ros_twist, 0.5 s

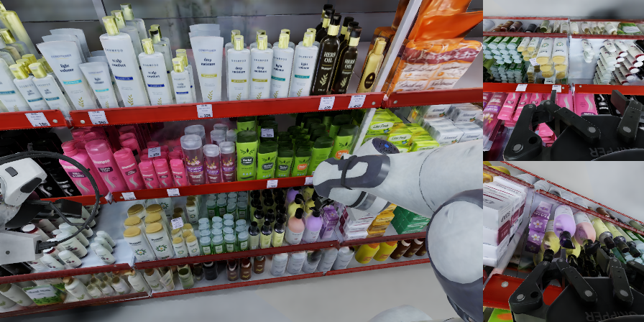R 451 -399 288, 26 11 -96, -36 93 1, 54. L 343 337 497, 46 -1 -89, -1 100 -2, 88. Camera -47 -44 982, 74 -9 -67, -12 -99 0

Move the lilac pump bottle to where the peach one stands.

right_twist: {linear: {x: 0.019, y: -0.009, z: -0.033}, angular: {x: 0.00, y: 0.03, z: 0.05}}
right_gripper: {position: 0.054}
left_twist: {linear: {x: 0.000, y: 0.000, z: 0.000}, angular: {x: 0.00, y: 0.00, z: 0.00}}
left_gripper: {position: 0.088}
